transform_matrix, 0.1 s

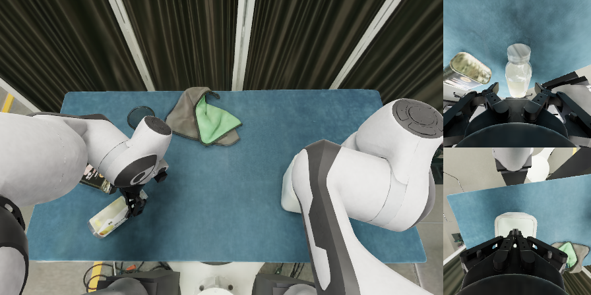R 305 -273 234, -1 1 -100, 13 99 0, 2. L 274 289 71, -41 47 -78, -74 -67 -1, 85. Camera 124 -21 869, 39 1 -92, 3 -100 0
right matrix: -0.991 0.133 -0.006 0.305 0.133 0.991 0.005 -0.273 0.006 0.004 -1.000 0.234; gripper: 0.002
left matrix: 0.527 -0.745 -0.409 0.274 -0.576 -0.667 0.473 0.289 -0.625 -0.014 -0.781 0.071; gripper: 0.085

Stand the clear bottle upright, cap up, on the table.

right gripper: 0.000
left matrix: 0.533 -0.737 -0.416 0.256 -0.582 -0.676 0.452 0.302 -0.614 0.001 -0.789 0.039
